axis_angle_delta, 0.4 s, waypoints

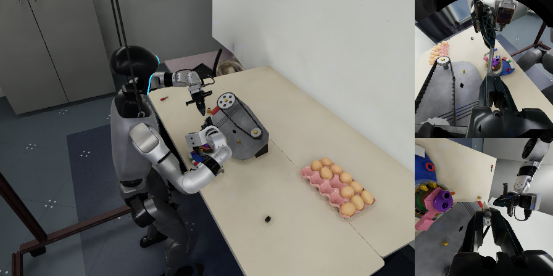R 241 -18 146, 8 91 -42, -12 42 90, 11. L 269 68 149, -10 -89 -45, -92 26 -30, 0. Camera -68 -805 863, 28 68 -67, 93 -38 0

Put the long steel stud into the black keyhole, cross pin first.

right position: 0.8 -0.4 0.5; rotation: -0.15 0.57 -0.80 23.7; gripper: 0.0
left position: 0.4 4.6 0.3; rotation: 0.16 -0.14 0.98 26.4
